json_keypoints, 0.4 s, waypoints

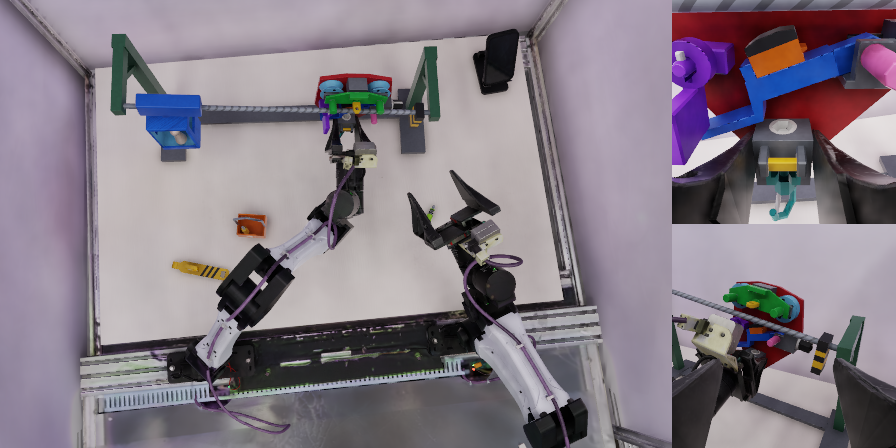R 282 -193 365, 83 36 43, 40 -92 1, 86. L 476 -53 238, 96 -8 26, -4 -99 -15, 38. Camera 40 21 1391, 19 -3 -98, -10 -99 1
{"right": {"points": [183.1, -236.5, 314.3, 261.2, -144.1, 365.0, 303.6, -241.3, 365.8]}, "left": {"points": [360.5, -43.1, 207.0, 474.8, -81.5, 233.6, 477.3, -24.3, 242.1]}}

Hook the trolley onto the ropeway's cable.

{"right": {"points": [183.0, -236.5, 314.4, 261.1, -144.1, 365.2, 303.6, -241.4, 366.0]}, "left": {"points": [357.3, -44.4, 207.8, 471.8, -65.9, 238.3, 473.0, -46.1, 241.1]}}
